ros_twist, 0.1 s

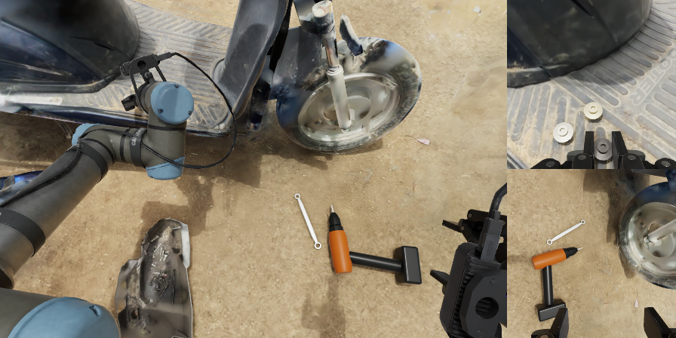R 378 -354 587, 49 1 -87, 86 -16 48, 69. L 814 230 358, 58 51 -63, 57 -81 -13, 18. Camera 304 -87 1008, 41 1 -91, 3 -100 0

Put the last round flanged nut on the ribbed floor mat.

right_twist: {linear: {x: 0.000, y: 0.000, z: 0.000}, angular: {x: 0.00, y: 0.00, z: 0.00}}
right_gripper: {position: 0.068}
left_twist: {linear: {x: -0.003, y: -0.002, z: 0.017}, angular: {x: 0.00, y: 0.00, z: 0.00}}
left_gripper: {position: 0.032}
